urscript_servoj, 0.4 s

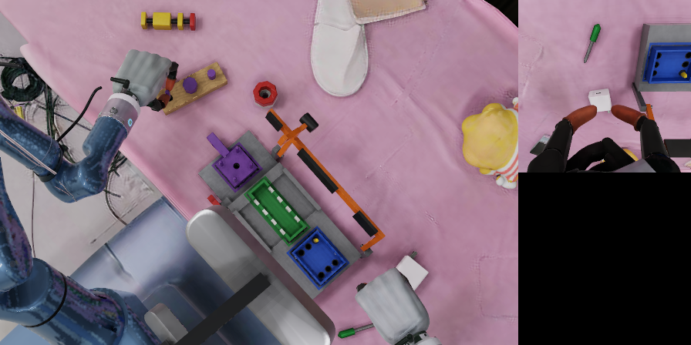R joints 64 -67 -21 -71 -121 69 10, 353 -169 139, 27 -2 -96, 3 100 -1, 18, tips 28 106 111, 23 121 137, 4 69 73, -14 77 68, -33 79 67. L joints -21 -86 -16 -105 23 79 42, 332 366 53, 11 -23 -97, 86 51 -3, 7, tips -19 99 107, -2 108 144, 7 71 81, 25 77 72, 45 80 77. Camera 223 -9 1374, 10 11 -99, 74 -67 0
servoj([1.1113, -1.1626, -0.3695, -1.2308, -2.1170, 1.2049, 0.1812]) # right
rq_move(210) # right
set_thumb([0.028, 0.106, 0.111]) # right
set_index([0.023, 0.121, 0.137]) # right
set_middle([0.004, 0.069, 0.073]) # right
set_ring([-0.014, 0.077, 0.068]) # right
set_little([-0.033, 0.079, 0.067]) # right
servoj([-0.3672, -1.5031, -0.2850, -1.8293, 0.4074, 1.3761, 0.7306]) # left
rq_move(238) # left
set_thumb([-0.019, 0.099, 0.107]) # left
set_index([-0.002, 0.108, 0.144]) # left
set_middle([0.007, 0.071, 0.081]) # left
set_ring([0.025, 0.077, 0.072]) # left
set_little([0.045, 0.080, 0.077]) # left

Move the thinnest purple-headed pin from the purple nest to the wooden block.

rq_move(196) # right
set_ring([-0.014, 0.077, 0.067]) # right
servoj([-0.3647, -1.5286, -0.2742, -1.7926, 0.4204, 1.3631, 0.7201]) # left
rq_move(255) # left
set_thumb([-0.018, 0.099, 0.107]) # left
